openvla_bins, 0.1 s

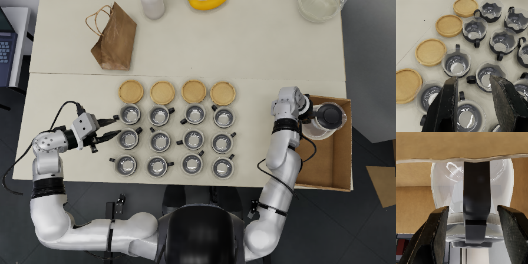R 356 -55 808, 62 24 74, 15 -97 19, 40. L -233 -14 701, 74 -28 61, 47 87 -17, 26. Camera 896, -1 -18 -98

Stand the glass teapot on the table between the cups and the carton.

128 128 129 128 128 128 114 128 128 128 128 128 128 83
